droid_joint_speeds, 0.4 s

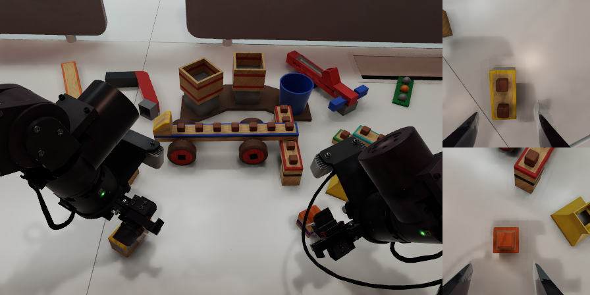R joints 45 62 32 -25 10 11, 215 -131 69, 49 28 -83, 51 -86 0, 57. L joints -33 71 45 -47 0 -1, 206 168 72, 21 -16 -97, -52 -85 3, 55. Camera -74 40 533, 68 -2 -74, 0 -100 2

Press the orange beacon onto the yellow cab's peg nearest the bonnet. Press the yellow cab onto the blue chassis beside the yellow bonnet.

[0.00, 0.00, 0.00, 0.00, 0.00, 0.00, 0.34, 0.00, -0.01, -0.01, 0.01, -0.01, -0.01, 0.36]
